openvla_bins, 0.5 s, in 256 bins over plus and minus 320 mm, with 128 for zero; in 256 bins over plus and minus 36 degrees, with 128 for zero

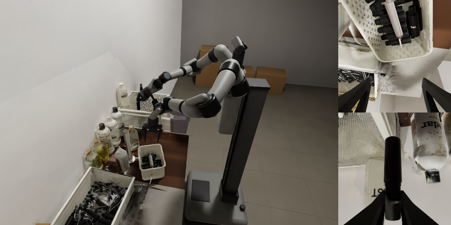R -210 -90 1402, -67 43 61, -37 51 -77, 19. L -96 157 1118, -9 97 25, 99 10 -5, 64. Camera 982, 0 -83 -56

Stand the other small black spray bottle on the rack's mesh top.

112 97 182 127 132 127 0 128 128 128 128 128 128 185
